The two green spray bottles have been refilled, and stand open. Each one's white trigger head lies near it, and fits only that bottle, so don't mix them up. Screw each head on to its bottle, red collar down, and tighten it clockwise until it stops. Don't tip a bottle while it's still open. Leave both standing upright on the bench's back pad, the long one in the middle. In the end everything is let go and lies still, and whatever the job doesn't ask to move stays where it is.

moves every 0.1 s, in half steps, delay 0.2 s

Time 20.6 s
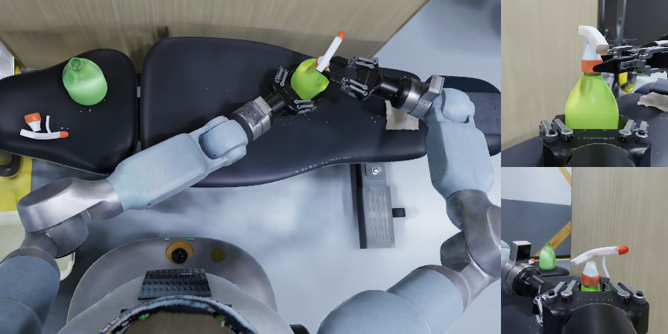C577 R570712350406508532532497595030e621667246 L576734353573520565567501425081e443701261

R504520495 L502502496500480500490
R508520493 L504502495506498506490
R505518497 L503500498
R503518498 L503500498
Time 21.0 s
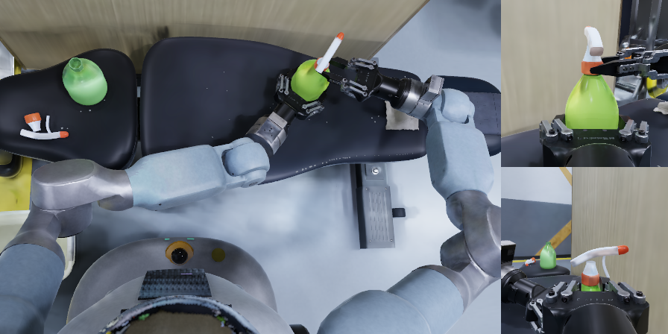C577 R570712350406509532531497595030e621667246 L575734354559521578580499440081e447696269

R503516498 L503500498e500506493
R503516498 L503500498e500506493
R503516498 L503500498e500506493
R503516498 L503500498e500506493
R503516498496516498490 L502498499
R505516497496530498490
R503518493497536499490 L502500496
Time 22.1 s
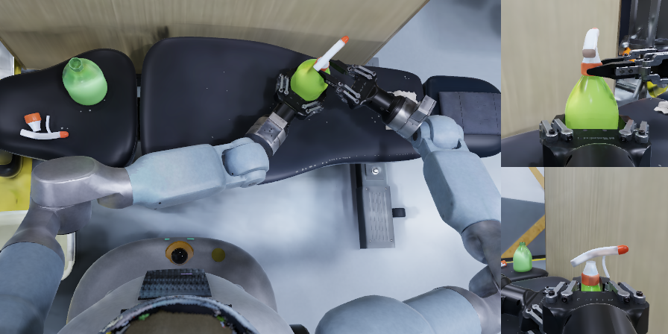C577 R570713350417508556556497583030e629659231 L575734354559521578580500440081e447695270

R502514492496534500490e513478455 L502500496
R502512492496536500490 L502500496
R502512492495536499490 L502500496
R502514492495534499490 L502500496
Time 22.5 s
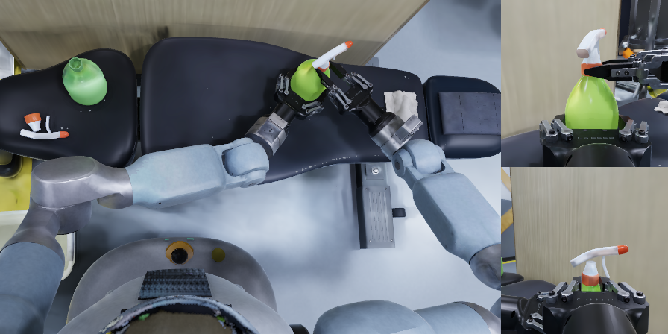C577 R571713351434508575575498566030e633653223 L575734354559521578580500440081e447695270

R502514492496534500490 L502500496
R499514491496520500490e500506484 L502500496
R499514491496506500490e500506488 L502500496
R500512493
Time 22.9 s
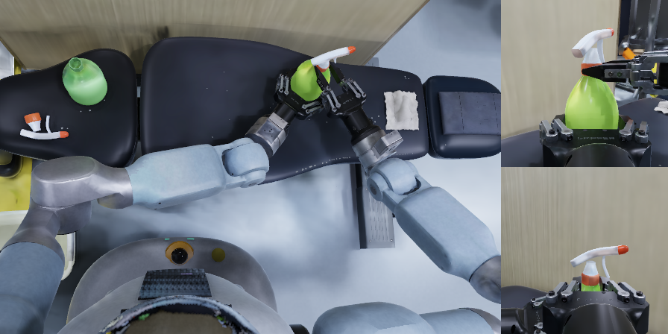C577 R571713351453509588588498547030e634650220 L575734354559521578580501440081e447695270

R501514495
R501514495
R501514495
R501512495
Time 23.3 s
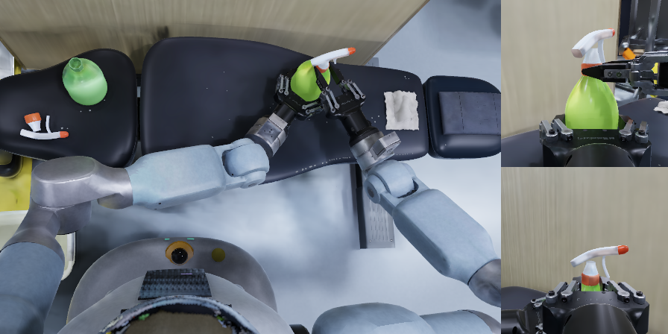C577 R571713350454509589589498546030e634651219 L575734353559521578580500440081e447695270

R501512495
R501512495497512499490
R502512496497522499490
R501512495496526500490
R501512495496528500490
R501512495496528500490e490536487
R500512496497528499490e486544485
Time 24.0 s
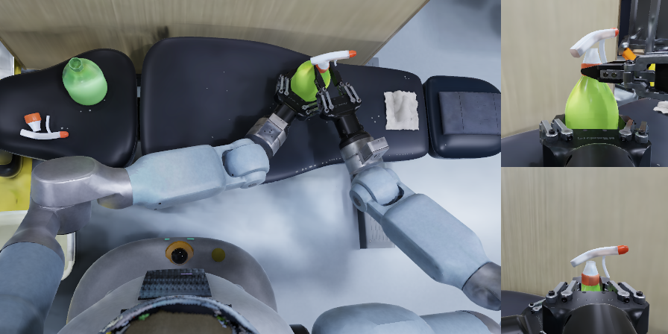C577 R572713350468509594595498532030e633653218 L575734353559521578580500440081e446695270

R500512496498516501490
R500512496
R500512496
R500512496
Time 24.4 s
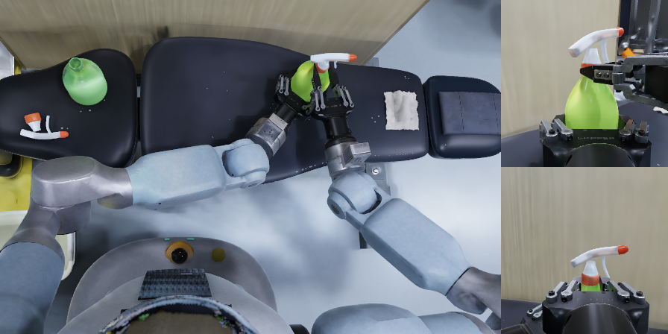C577 R572713350482509598598498518030e631659216 L575734353559521578580500440081e446695270

R500512496
R500512496
R500512496
R500512496
R500512496 L500500500500502500521
R500512496 L497500499500502500521
R501512495 L499500498500516500518
R502512496 L497502502500528500506
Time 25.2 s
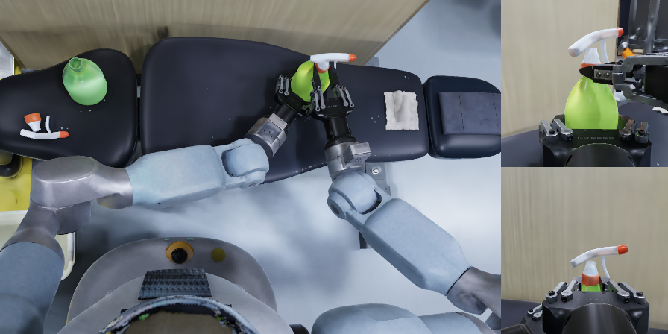C577 R572713350482509598598499518030e631659216 L575734353560520577579500439088e446694270

R502512496 L491502508500530500500
R502512496 L491500508500530500500
R502512496 L491502508501532502500
R502512496 L492502510501532502500
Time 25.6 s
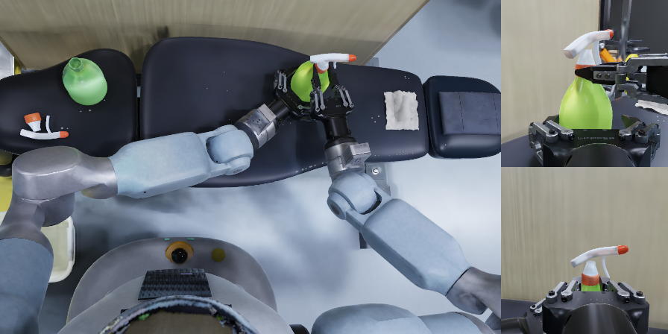C577 R572713350482509598598499518030e631659216 L577734350575520563565499424101e439691273

R502512496 L492502510501530502500e488482514
R502512496 L492504510501530502500e497484514
R502512496 L492504510500530500500
R502512496 L492502510501530502500
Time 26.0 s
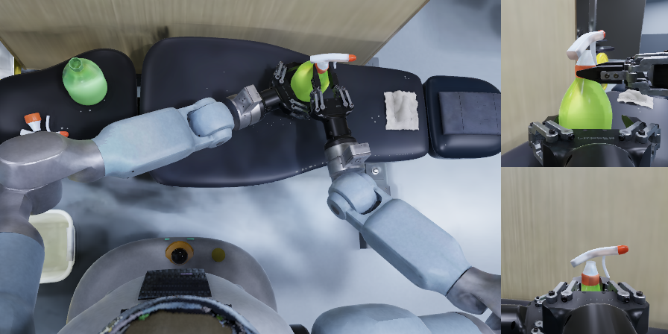C577 R572713350482509598598499518030e631659216 L577733349588520542543499410101e436686278

R502512496 L492502514501516502500
R502512496 L491502517
R502512496 L495504510
R502512496 L492504510
